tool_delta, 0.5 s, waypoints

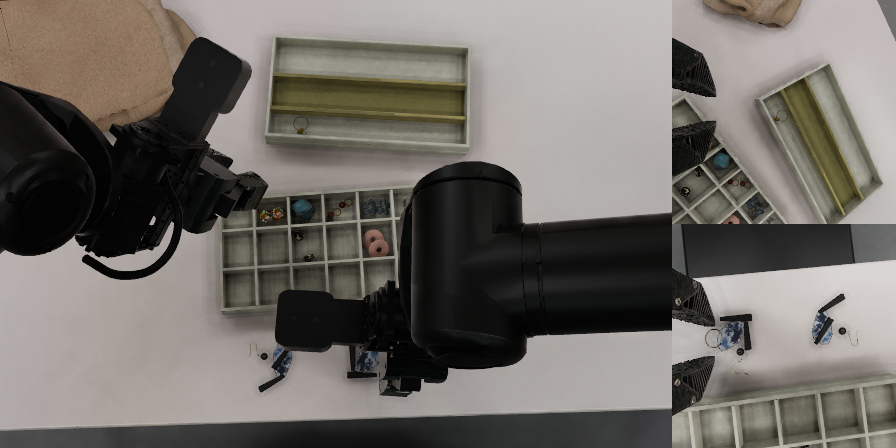R 56 929 111, -10 100 1, 6 0 100, 29. L -102 859 287, 23 90 37, 85 0 -53, 24. Camera 943, 0 97 26, 100 0 0

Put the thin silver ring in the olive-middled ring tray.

R501498495500501500482 L434497461503497493501
